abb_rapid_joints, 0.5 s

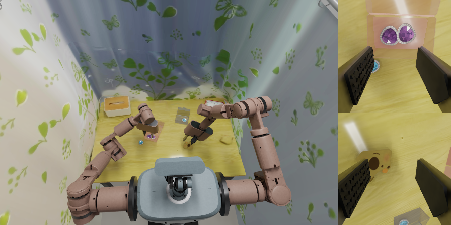R joints 26 102 101 81 -148 -33 5, 393 -114 98, -2 37 -93, 29 89 35, 52. L joints -139 -97 147 -82 -40 113 -46, 467 150 75, 0 -1 -100, -35 -94 1, 49. Camera -145 39 1278, 55 -3 -84, -5 -100 0
T_ROB_R: MoveAbsJ [25.6,101.9,100.8,81.2,-148.2,-33.4,5.0], vmax, fine, tool0;
T_ROB_R: g_MoveTo 52.1;
T_ROB_L: MoveAbsJ [-139.4,-97.2,147.2,-82.4,-40.3,112.5,-45.8], vmax, fine, tool0;
T_ROB_L: g_MoveTo 48.6;

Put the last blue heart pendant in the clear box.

T_ROB_L: MoveAbsJ [-131.1,-89.8,143.8,-95.5,-37.3,117.0,-49.0], vmax, fine, tool0;
T_ROB_L: g_MoveTo 52.5;
